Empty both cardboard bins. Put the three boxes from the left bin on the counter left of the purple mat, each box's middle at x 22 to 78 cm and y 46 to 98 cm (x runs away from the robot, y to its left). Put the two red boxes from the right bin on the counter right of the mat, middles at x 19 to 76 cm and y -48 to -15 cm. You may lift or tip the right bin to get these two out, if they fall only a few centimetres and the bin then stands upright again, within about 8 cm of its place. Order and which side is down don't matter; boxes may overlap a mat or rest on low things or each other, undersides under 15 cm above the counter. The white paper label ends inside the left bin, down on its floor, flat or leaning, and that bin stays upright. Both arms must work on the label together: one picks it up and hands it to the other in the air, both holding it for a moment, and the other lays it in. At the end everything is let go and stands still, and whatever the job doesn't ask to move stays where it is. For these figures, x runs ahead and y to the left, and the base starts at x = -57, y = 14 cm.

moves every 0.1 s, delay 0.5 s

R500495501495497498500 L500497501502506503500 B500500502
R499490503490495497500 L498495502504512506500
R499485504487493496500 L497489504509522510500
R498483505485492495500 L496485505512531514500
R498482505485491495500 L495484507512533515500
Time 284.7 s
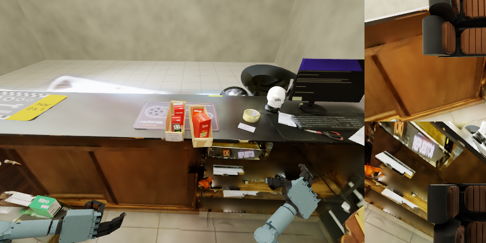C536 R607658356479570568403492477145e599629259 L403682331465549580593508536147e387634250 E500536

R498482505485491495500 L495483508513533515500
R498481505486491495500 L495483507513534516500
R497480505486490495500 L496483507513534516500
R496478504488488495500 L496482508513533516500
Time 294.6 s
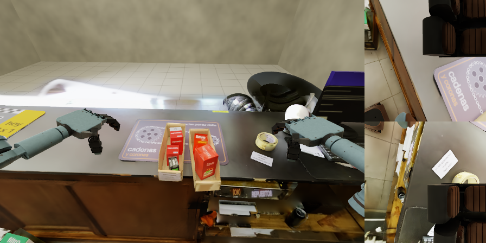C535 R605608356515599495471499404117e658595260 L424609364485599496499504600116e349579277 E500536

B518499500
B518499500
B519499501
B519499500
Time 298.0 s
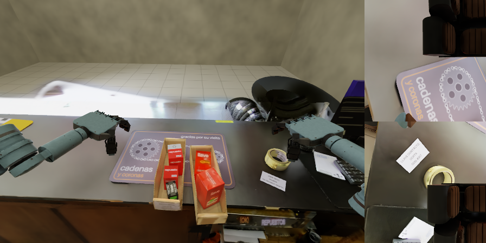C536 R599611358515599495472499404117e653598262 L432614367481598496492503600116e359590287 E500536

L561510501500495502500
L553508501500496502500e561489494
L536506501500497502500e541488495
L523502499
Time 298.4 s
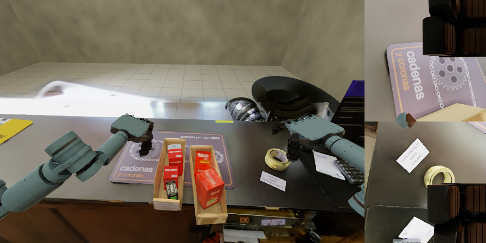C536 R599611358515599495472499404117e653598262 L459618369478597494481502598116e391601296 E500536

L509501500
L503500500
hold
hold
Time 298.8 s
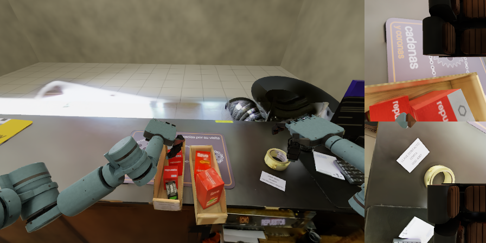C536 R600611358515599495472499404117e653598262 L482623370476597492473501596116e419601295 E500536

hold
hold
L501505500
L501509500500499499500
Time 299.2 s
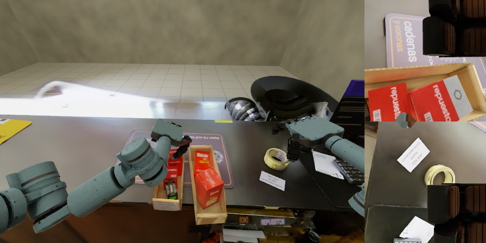C536 R599611358515599495472499404117e653598262 L486624370475596492473501596116e424599294 E500536

L501514500
L501519499
L500520499
L500519499
L500515500500500500460
L500512500500500500460
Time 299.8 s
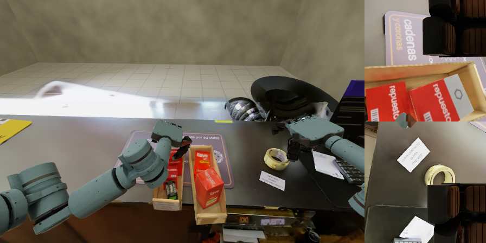C536 R599611358515599495472499404117e653598262 L486626371476597492472501596116e425600294 E500536

L499506500500500500467
L500502499499500500471
L500500500499500500481
L500500500500500500481
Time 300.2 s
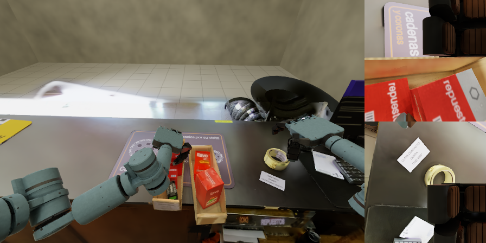C536 R599611358515599495472499404117e653598262 L486634371476597492472501596100e425602292 E500536

L500500500500500500481
hold
L500495500
L500490500
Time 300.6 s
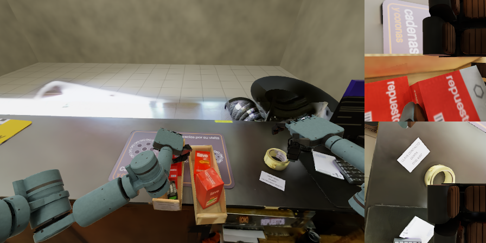C536 R599611358515599495472499404117e653598262 L487635371476597493472500596074e425603291 E500536

L500477500
L500467500
L500456501
L500449501
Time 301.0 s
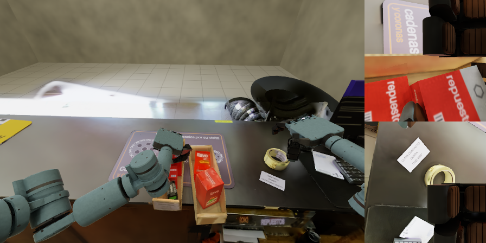C536 R599611358515599495472499404117e653598262 L487635371476597492472501596074e425603291 E500536

L501453501
L501460501
L501472500
L501482500
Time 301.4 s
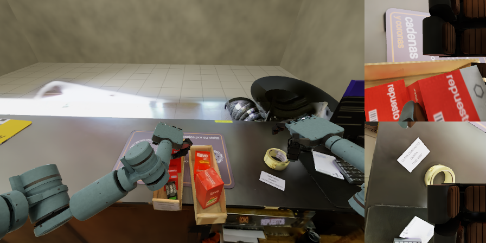C536 R599611358515599495472499404117e653598262 L487625370475597491472502596073e425599294 E500536

L501492500
L500497500
hold
hold
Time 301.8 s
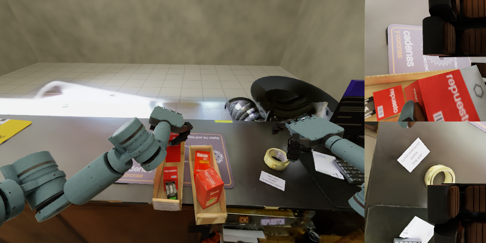C536 R599611358515599495472499404117e653598262 L486608370476597492472501596073e426592297 E500536

hold
hold
R494500499500499500500 L496500504
R489501497500498500500 L491500508
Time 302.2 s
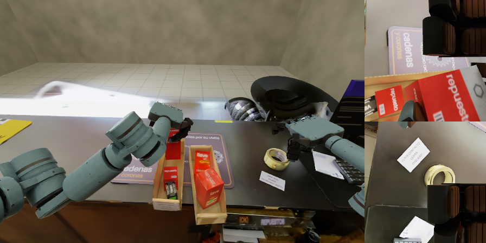C536 R599611358515599495472499404117e653598262 L486605370476597491472501596073e426590298 E500536

R475503493501495500500 L479500518
R463504490501493499500 L470500525
R451506486500491499500 L459501532501498500490
R443507484500490499500 L452502536
R440506484501489499500 L447508533501498501490
R440506484501489499500 L446513528
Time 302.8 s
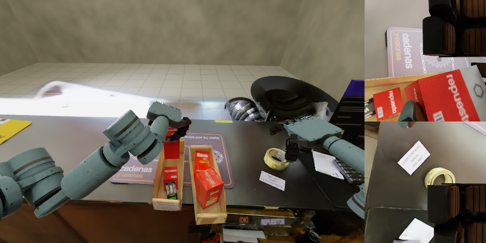C536 R596611357515599495474499403117e652599264 L484605372476597491473502596073e424590299 E500536

R440507484500489499500 L445517523501498500490
R440506484500489499500 L443520520501497500490
R441505484501489499500 L444522518
R441506483501489499500 L444522518500498500490e460500494
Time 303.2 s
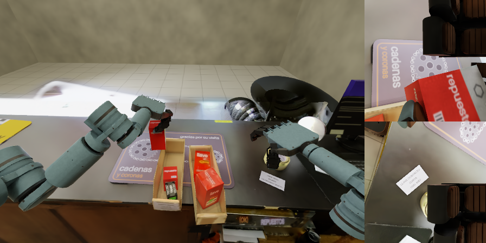C536 R575614351517599498487500401117e644604271 L466605386476597492471500596073e410591302 E500536

R449505485500490499500 L443522518501497500490e463498493
R456504488500492500500 L443521518501497501490
R470503492501495500500 L444522517
R482502495501496499500 L444522517500498501490
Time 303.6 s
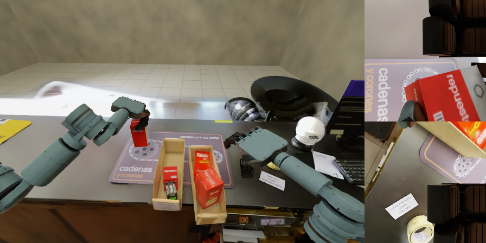C536 R550617344519598501503501400117e630608280 L443613395476597493469499595073e393594301 E500536

R492501498 L447521517501497501490
R497500499 L452519515
R500500500 L470521509
L485522504
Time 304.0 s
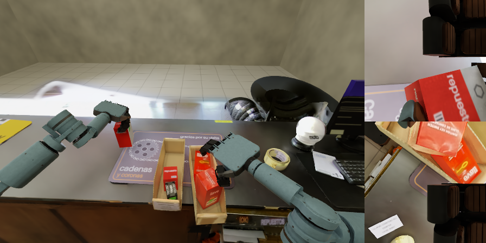C536 R530619338520598505515502401117e618610286 L420621403476597494466498594073e379594298 E500536

L497518501
L499514500
L501508499
L501502499
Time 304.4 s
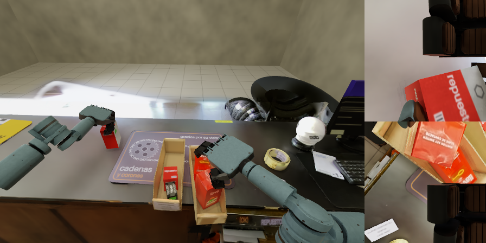C536 R527619338520598506518502402117e616611287 L400631409476597494464497593073e372594295 E500536

hold
hold
hold
R500506499 L500501500500499500540
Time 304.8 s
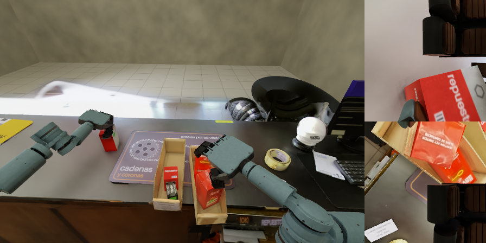C536 R527619338520598506518502402117e616611287 L397637410476597494463497593072e373597294 E500536

R500513498499501500500 L500500500500499500540
R501520498 L501496500500500500526
R501524498 L500491500500500500506
R501524499 L500482499
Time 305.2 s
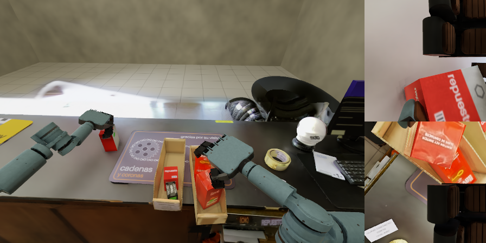C536 R527619338520598506518502402117e616611287 L398637410476597494464497593072e373597294 E500536

R501523500 L499475499
R501519500500500500460 L499470500
R501515500500500500460 L499469500
R499508500500500499460 L500477501
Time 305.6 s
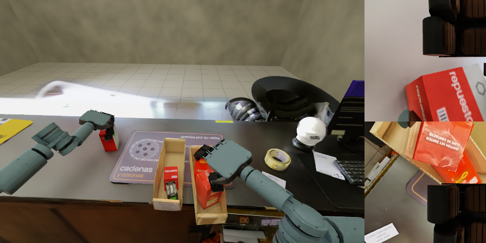C536 R527625337520598505517502402117e616613284 L398637410476597494463497593098e373597294 E500536

R496503500500500499466 L500486501
R497500500500500500481 L500493500
R499500500500500500483 L499498500
R500500500500500500483
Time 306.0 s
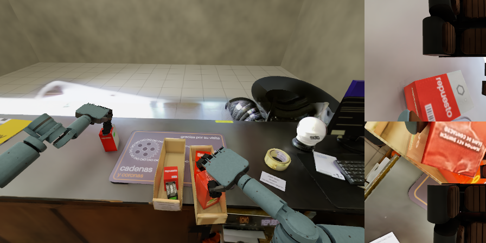C536 R527633337519598505517502402078e618616280 L398626409476597493463497593099e370591295 E500536

R500500500500500500483
R500494500
R500488500
R499473499500503500490
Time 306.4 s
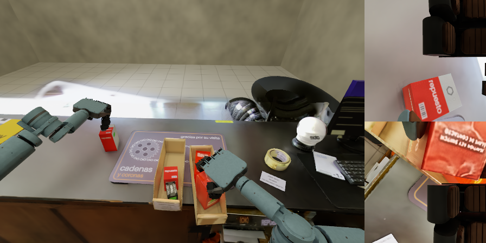C536 R526634337520598506517502402068e617617280 L398621409476597494463497593099e369588296 E500536

R499461499500505500490
R497456498500510501490
R497457498500516501490
R494459497501516501490
